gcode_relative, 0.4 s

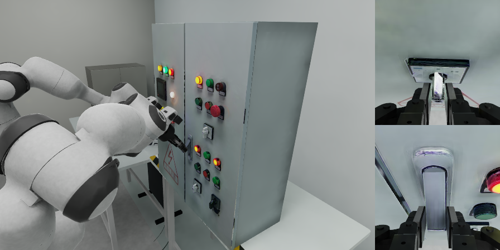R 564 -30 355, 65 4 -76, 3 -100 -3, 19. L 579 189 336, 60 -3 -80, -1 -100 3, 13. Camera 106 -818 835, 48 79 -38, 85 -52 0

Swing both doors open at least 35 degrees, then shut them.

T1 G91 G1 X6.0 Y0.0 Z-5.6 A0.0 B-8.3 C-0.2 S0.0
T2 G91 G1 X2.8 Y0.1 Z0.0 A0.0 B-0.2 C0.2 S0.2
